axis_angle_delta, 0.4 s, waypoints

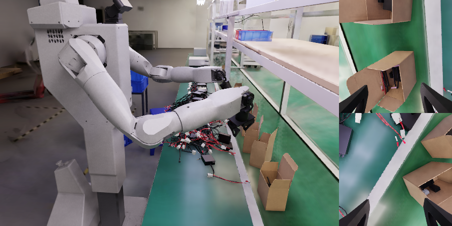R 698 -79 193, 5 36 -93, 82 52 25, 64. L 731 280 210, 50 -12 -86, -84 18 -51, 64. Base. Head 0 54. Camera 467 -1195 685, -9 94 -34, 100 10 0

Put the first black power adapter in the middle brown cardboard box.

right position: -2.9 14.0 -0.5; rotation: -0.25 0.45 0.86 19.9; gripper: 6.5
left position: -2.2 9.0 1.3; gripper: 6.6
base: 0.0 0.0 -0.1
